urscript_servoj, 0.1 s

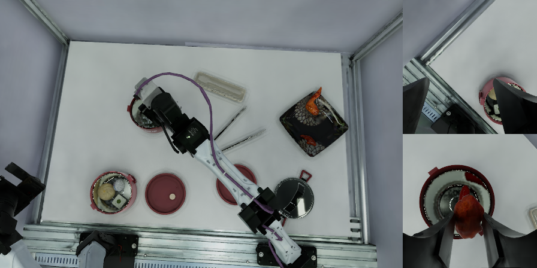R joints 45 141 133 -27 -2 -6, 458 162 171, 56 62 -55, 77 -64 7, 38. L joints 46 61 72 -62 0 0, 170 488 256, 44 46 -77, 72 -69 0, 89. Camera 197 -1 1009, 21 1 -98, 6 -100 0
servoj([0.7809, 2.4526, 2.3289, -0.4756, -0.0389, -0.1033]) # right
rq_move(147) # right
servoj([0.8004, 1.0638, 1.2560, -1.0837, -0.0020, -0.0021]) # left
rq_move(3) # left

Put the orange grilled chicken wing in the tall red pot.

servoj([0.8020, 2.5416, 2.3630, -0.3028, -0.0054, -0.0242]) # right
rq_move(255) # right
rq_move(0) # left
